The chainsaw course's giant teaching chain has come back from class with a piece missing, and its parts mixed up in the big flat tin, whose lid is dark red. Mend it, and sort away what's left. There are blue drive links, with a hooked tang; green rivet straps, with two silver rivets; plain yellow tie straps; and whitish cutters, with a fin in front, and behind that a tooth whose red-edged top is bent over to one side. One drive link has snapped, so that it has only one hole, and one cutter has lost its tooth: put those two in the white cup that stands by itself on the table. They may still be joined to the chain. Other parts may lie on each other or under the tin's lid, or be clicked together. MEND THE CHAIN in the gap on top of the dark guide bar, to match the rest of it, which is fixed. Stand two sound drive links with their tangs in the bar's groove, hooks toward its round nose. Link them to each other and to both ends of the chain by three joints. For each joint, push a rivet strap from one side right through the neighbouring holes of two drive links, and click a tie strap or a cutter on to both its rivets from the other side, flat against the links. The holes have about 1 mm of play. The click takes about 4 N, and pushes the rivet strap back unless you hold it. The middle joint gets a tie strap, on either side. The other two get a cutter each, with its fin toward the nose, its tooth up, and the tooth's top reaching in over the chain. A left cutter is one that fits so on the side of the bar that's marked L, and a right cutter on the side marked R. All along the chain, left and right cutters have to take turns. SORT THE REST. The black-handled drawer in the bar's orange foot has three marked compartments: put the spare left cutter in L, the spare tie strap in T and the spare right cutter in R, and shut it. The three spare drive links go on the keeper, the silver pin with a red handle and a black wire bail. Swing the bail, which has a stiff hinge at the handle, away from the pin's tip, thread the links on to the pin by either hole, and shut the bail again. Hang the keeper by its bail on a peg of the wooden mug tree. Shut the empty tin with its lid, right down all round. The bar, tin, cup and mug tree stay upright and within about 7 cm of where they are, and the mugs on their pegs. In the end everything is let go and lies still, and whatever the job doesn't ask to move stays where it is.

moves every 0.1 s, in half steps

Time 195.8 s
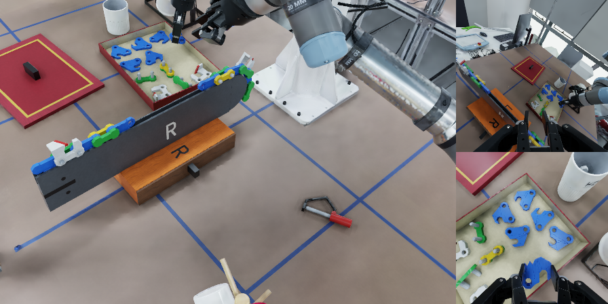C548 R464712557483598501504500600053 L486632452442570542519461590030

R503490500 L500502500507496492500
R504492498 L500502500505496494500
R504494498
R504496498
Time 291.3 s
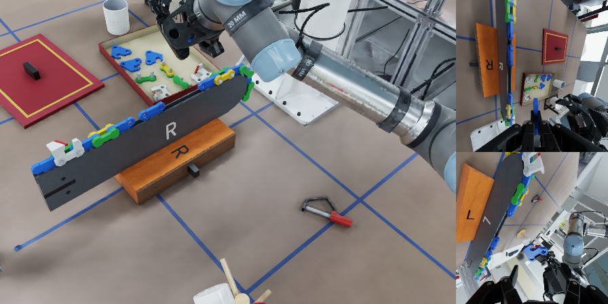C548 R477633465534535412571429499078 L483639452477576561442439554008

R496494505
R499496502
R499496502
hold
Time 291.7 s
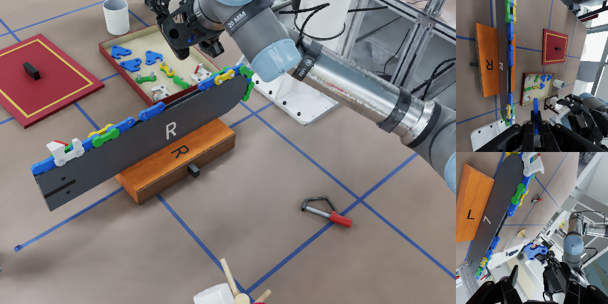C548 R477633465534535412571429499078 L483639452477576561442439554008

hold
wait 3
R499510502502500504500
R491532508505498512500
R478568516513496525500
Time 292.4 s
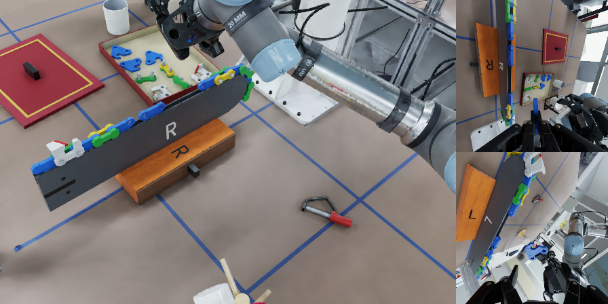C548 R476633465533535413571430499078 L483639452477576561442439554008

R464610532520492538500
R449652549528486553500
R433690571535480563500
R420718595543472572500
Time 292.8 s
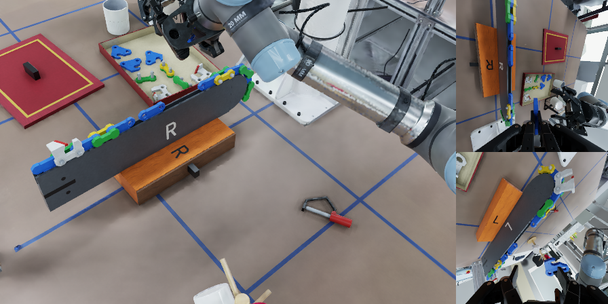C548 R470650471528551419585447496078 L483639452477576561442439554008

R409736620549464575500
R427686599539470558500
R423688619544466557500
R419686636546462554500
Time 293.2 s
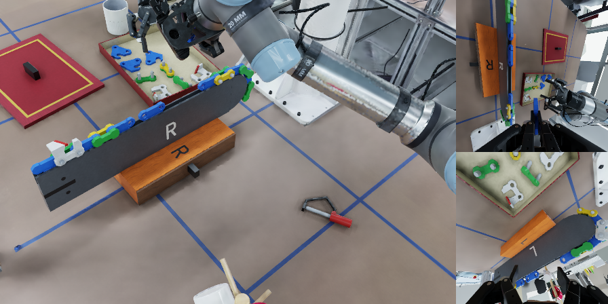C548 R461674483521571433596472501078 L484639452477576561442439554008

R412694659551456555500
R431652631543464542500
R430644641542462540500
R435632642542462534500
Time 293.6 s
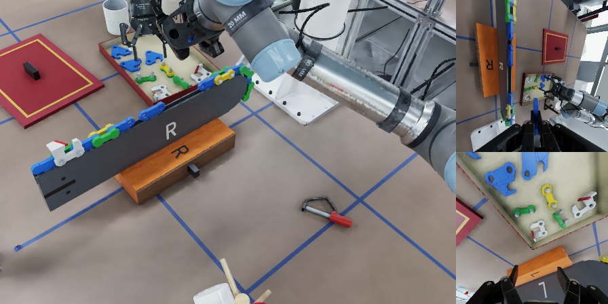C548 R451694500515586451599491513078 L484639452477576561442439554008

R436624643542462531500
R443608633537466524500
R456582608530472518500
R471554573519482511500
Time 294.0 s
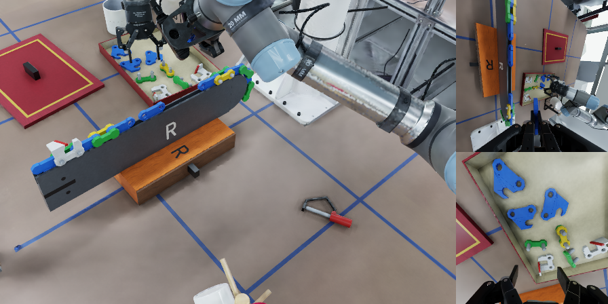C548 R444707515511594467596499527078 L484639452477576561442439554008

R485532545512488508500
R492518525507494504500
R497510513
R499506507
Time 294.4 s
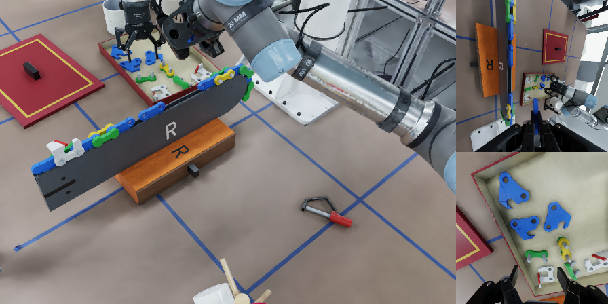C548 R443709519510595470595500530078 L484639452477576561442439554008

R500504503
R500504503
hold
hold
hold
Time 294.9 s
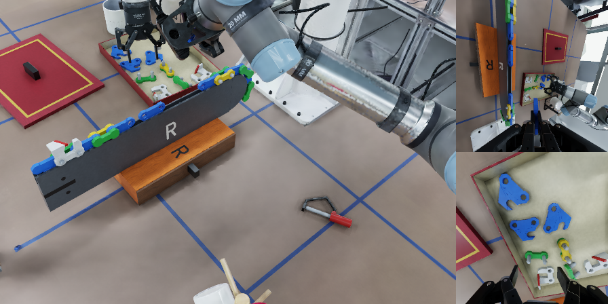C548 R443710520510595471595500530078 L484639452477576561442439554008

hold
L494506500497500500492
L482518503493496499492
L464540505483492496492
L447564507473488492492
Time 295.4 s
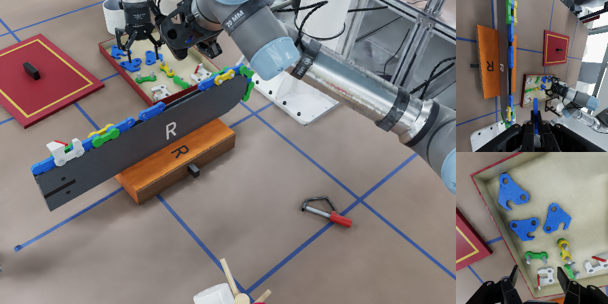C548 R443710520510595471595500530078 L482641452477578558441441555008

L438586507461486487492
L439604503449486482492
L452614498440490477492
L471616491434494475492
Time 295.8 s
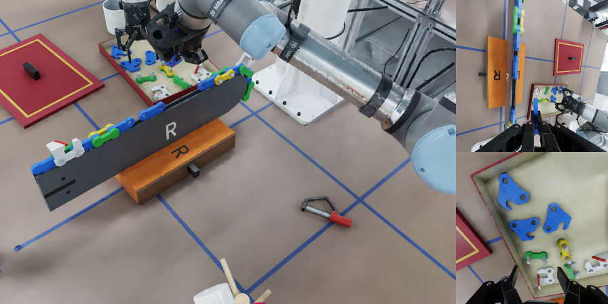C548 R443710520510595471595499530078 L474653452479589541434457561008

L492608485430500471492
L511594481431506469492
L524574479437510469492
L531552479446512471492
